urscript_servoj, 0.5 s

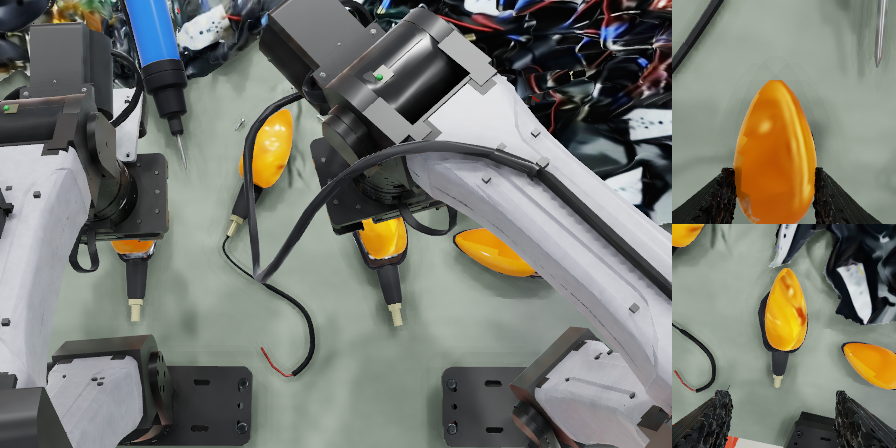R joints 43 80 66 -76 0 27, 164 -29 144, -1 0 -100, 27 -96 0, 53. L joints 5 69 36 -56 0 1, 166 197 50, 1 0 -100, 5 -100 0, 40. Camera -10 2 882, 20 1 -98, 0 -100 -1
servoj([0.7493, 1.4004, 1.1490, -1.3215, -0.0029, 0.4669]) # right
rq_move(111) # right
servoj([0.0811, 1.2065, 0.6277, -0.9759, 0.0010, 0.0140]) # left
rq_move(147) # left

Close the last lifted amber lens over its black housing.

rq_move(110) # right
servoj([0.0815, 1.2281, 0.5933, -0.9378, -0.0002, -0.0164]) # left
rq_move(159) # left
